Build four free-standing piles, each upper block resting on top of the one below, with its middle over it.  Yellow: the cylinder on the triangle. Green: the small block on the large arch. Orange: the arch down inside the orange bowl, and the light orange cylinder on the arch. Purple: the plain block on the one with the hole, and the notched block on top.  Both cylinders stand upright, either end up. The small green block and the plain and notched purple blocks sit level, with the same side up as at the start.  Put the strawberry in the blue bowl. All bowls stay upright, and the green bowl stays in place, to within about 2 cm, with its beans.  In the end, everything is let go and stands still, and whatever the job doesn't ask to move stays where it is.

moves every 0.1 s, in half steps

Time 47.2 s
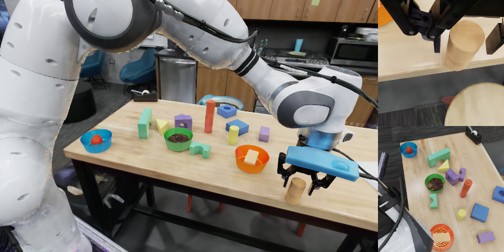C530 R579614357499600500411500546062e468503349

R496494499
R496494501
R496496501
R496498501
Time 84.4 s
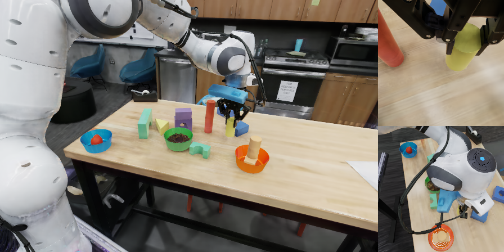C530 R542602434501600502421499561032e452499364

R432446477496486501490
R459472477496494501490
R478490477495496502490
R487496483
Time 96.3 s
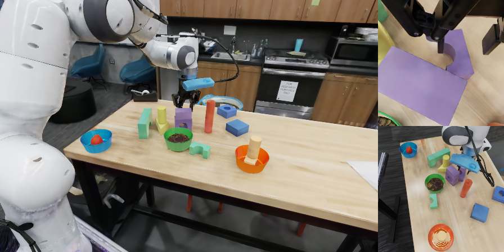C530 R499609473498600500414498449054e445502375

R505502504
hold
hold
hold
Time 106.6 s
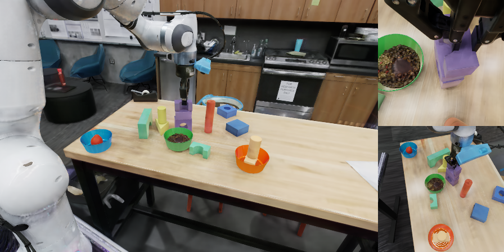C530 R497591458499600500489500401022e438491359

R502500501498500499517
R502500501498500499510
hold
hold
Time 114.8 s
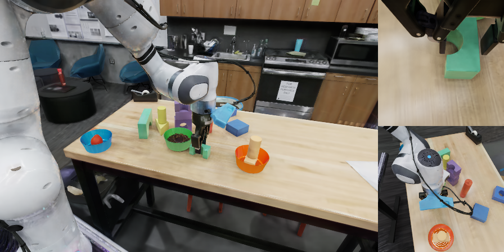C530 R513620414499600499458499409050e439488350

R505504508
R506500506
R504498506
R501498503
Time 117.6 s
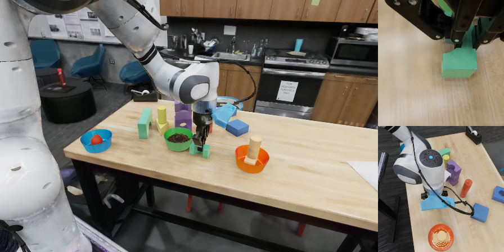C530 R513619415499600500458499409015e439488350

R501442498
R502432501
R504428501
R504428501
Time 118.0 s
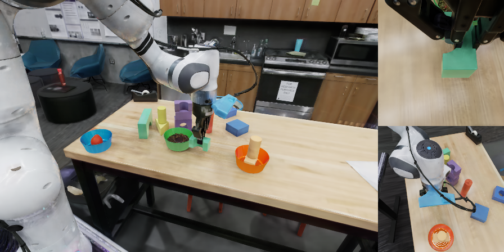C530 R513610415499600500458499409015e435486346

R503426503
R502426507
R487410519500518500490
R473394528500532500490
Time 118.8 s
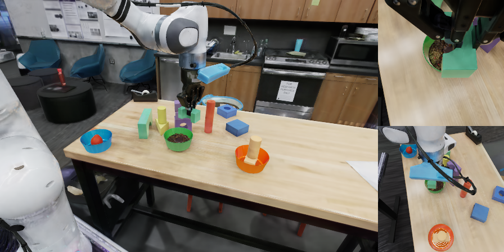C530 R502584422499600500438500421015e424483338

R495492513498514499490
R511504504498508499490
R513506505498506499490
R513506505
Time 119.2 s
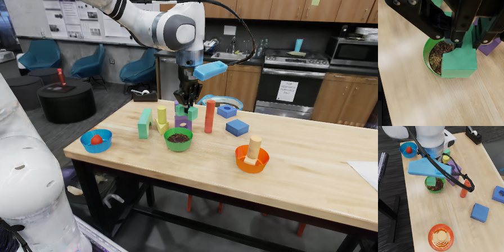C530 R501583423499600500436500423015e423483338

R513506505
R513506505
R513504505
R509502503
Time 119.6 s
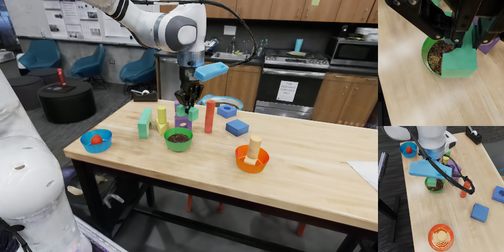C530 R502584423499600500434499424015e424483338

R508500501
R504500499
hold
hold
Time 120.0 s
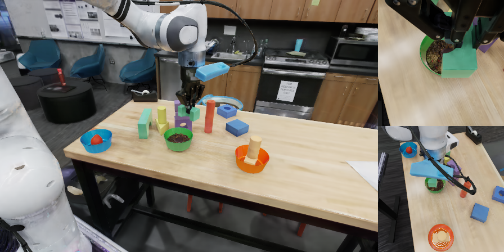C530 R502584423499600499435499424015e425483339

hold
hold
R475492516502512501490
R452486534502524501490
R452486534502520501490
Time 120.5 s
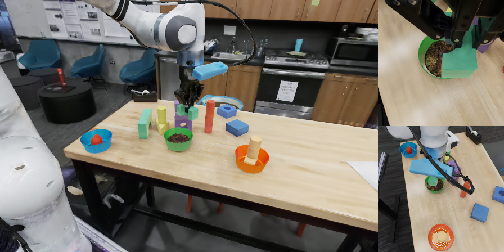C530 R500583426500600499430499429015e424483339

R436482543502524501490
R426478546502528501490
R425476543501530503490
R417474547501532503490
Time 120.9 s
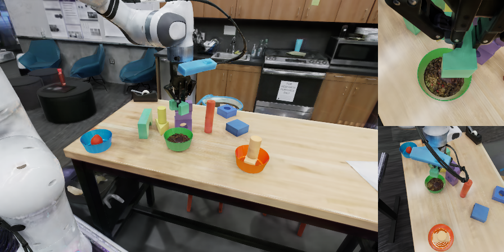C530 R492582433500600500421500439015e423483340

R415474548501534503490
R420476545501532503490
R417478547501534503490
R414480550501536503490
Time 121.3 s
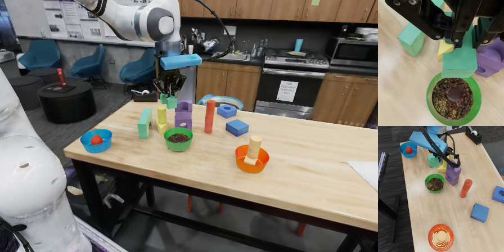C530 R482579440501600499412501453015e421483341

R420484545501534503490
R417490549501534503490
R416496550501536504490
R424500547501532504490
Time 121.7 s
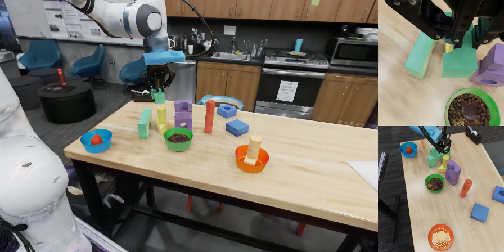C530 R471577447502600500405502470015e420483342

R425518549501534504490
R426532552501536504490
R436538549501532504490
R448558545501530503490
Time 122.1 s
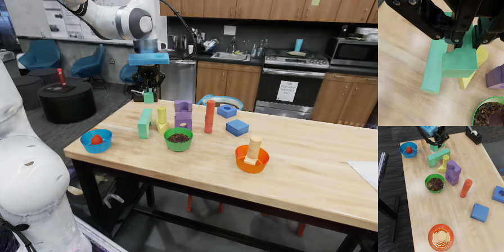C530 R461581453500600499401500487015e420484345

R462570540503528503490
R471576532502526501490
R480562520502518501490
R485556512503510499490
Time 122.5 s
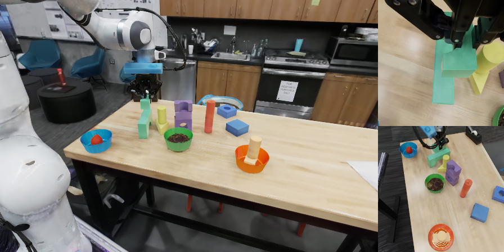C530 R457590457499600499400499499015e424485350

R489548507503506499490
R490544503
R489538502
R489534502
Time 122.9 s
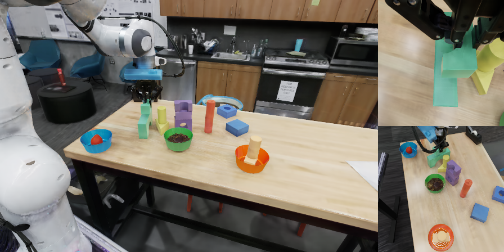C530 R457595458499600499400499501015e425486352

R489530500
R489528500
R489528500
R489528500
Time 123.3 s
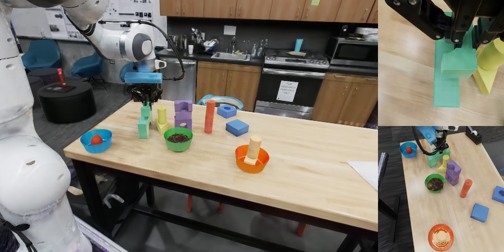C530 R457598458499600499400499501015e426486353

R489528500
R490522498
R490516498
R492510499
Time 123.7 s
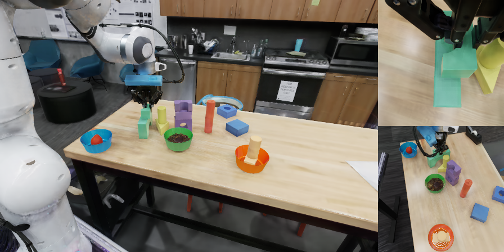C530 R457600458499600499400499501015e427486354

R492508499
R492508499
R492506499
R494504498
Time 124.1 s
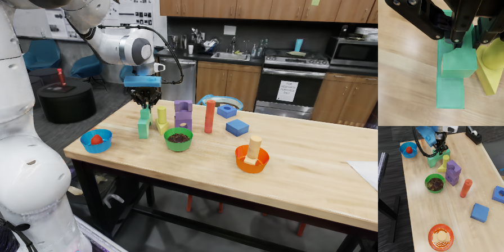C530 R456602458499600500400499501015e426486354

hold
R501498496
R501496496
R501496496
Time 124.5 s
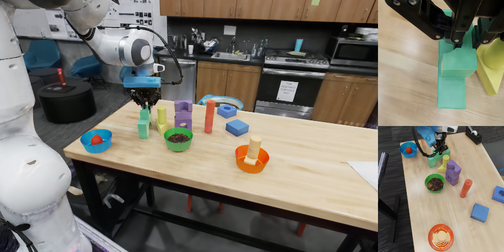C530 R455602458499600500400499501015e426486354

R501496496
R501496496
R501496496
hold
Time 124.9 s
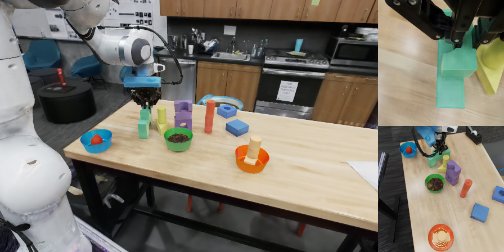C530 R456602458500600500400500501015e426486354

hold
hold
hold
hold
hold
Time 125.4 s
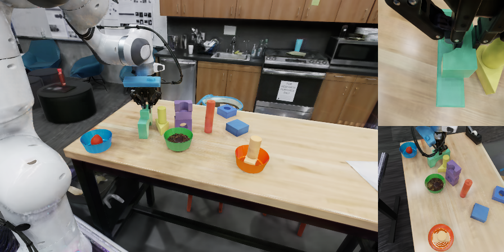C530 R456601458500600500400500501015e426486353

R499500502500498500517
R499500502500498500517
R499500502500498500516
R500500500500498500509
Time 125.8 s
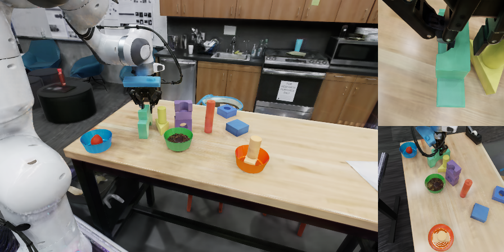C530 R456601458500600500400500501032e426486353

hold
hold
hold
hold
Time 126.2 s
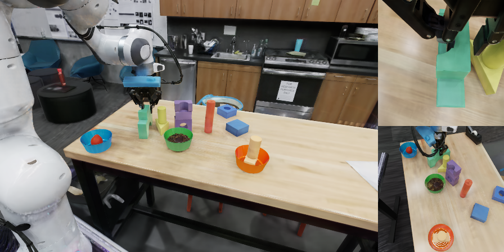C530 R456601458500600500400500501032e426486353

hold
hold
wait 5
R500466500
R500430500
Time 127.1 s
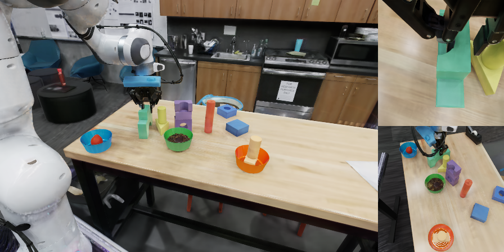C530 R456600458500600501400500500032e425486352

R500384500
R498348499
R494380500
R492424499
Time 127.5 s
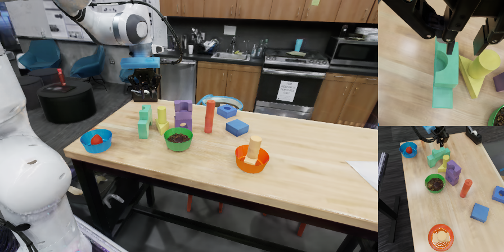C530 R457582458503600502400503500032e421484347

R490472498498502506500
R491500501497502508500
R492506504497502508500
R492506504497502508500
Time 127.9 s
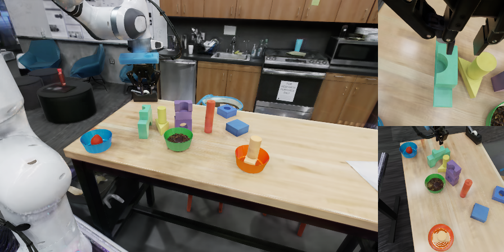C530 R456580457502600502400502501032e420484345

R494506504497500508500
R495502507
R499500508
R502498507
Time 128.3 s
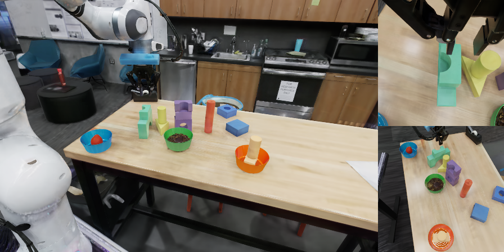C530 R455581458499600500400499501032e421484346

R501498504
hold
hold
hold
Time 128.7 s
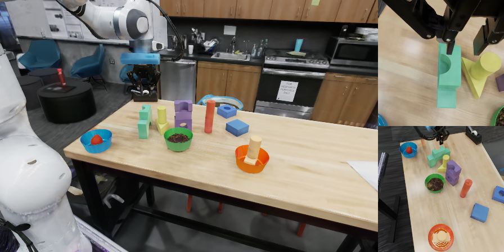C530 R456581458499600500400499501032e421484347

hold
R501480498501500498540
R501460498501500498540
R501440498501500498540
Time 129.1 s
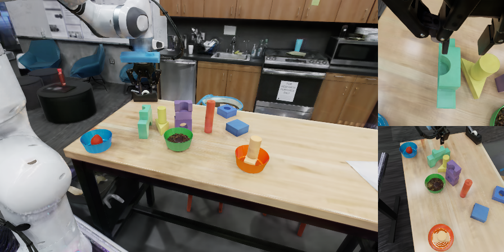C530 R456578459499600500400499500048e421484347

R499430496501500498540
R498444493501500498537
R498464493501500498528
R499484491501500498519
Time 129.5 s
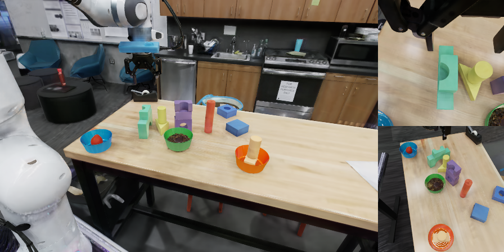C530 R456571459499600500400499500083e421484346

R501494492500502500510
R501498492
R501498492
R500498494
R500498494
R498498495
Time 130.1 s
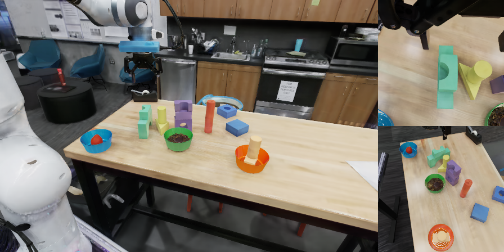C530 R456571459499600500400499501088e420484346

R498498495
R499500496
R499502496
R499504496
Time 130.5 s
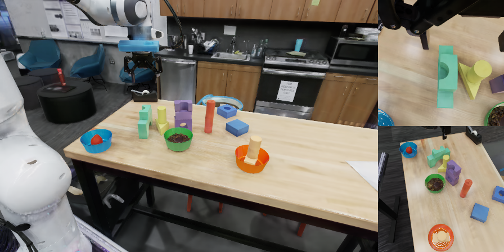C530 R456570458499600500400499501088e420484345

hold
hold
hold
hold
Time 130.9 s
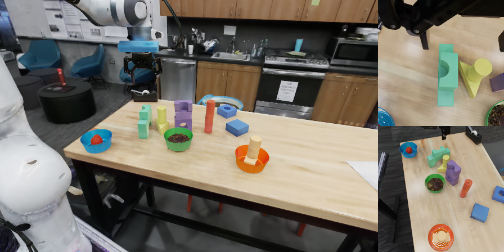C530 R455571457499600500400499501088e420484345

hold
hold
hold
hold
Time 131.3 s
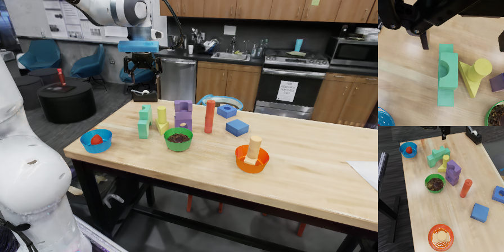C530 R455570457499600500400499501088e420484345

hold
hold
hold
hold
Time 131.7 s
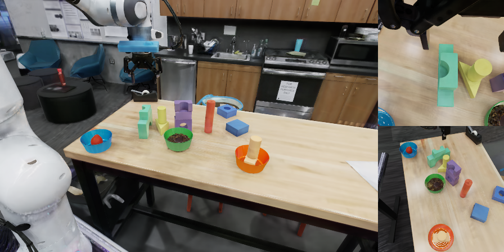C530 R456570458499600500400499501088e420484345

hold
hold
hold
hold
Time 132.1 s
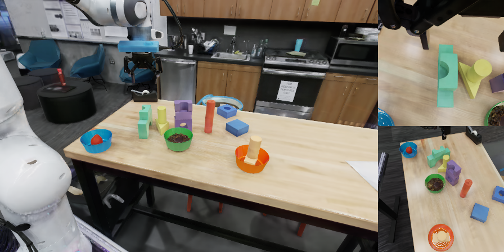C530 R456570458499600500400499501088e420484345

done
